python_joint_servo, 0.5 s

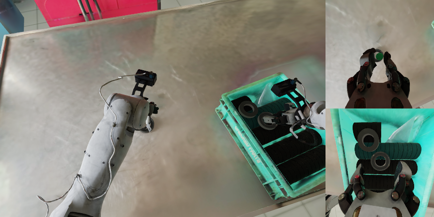R joints 49 2 -35 -94 -2 -4 64, 445 -521 146, 51 7 -86, 13 -99 0, 91. L joints 16 -100 -50 -52 57 7 -74, 612 -81 143, 48 -31 -82, -54 -84 0, 21. Camera 230 -25 791, 48 -14 -87, -28 -96 0
right.servo_j([0.853, 0.039, -0.617, -1.646, -0.037, -0.071, 1.120])
right.gripper.move(0.091)
left.servo_j([0.276, -1.751, -0.877, -0.912, 0.992, 0.114, -1.293])
left.gripper.move(0.021)

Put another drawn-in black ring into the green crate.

right.servo_j([0.869, 0.035, -0.601, -1.646, -0.032, -0.069, 1.138])
right.gripper.move(0.092)
left.servo_j([0.263, -1.746, -0.875, -0.915, 0.989, 0.118, -1.301])
left.gripper.move(0.000)
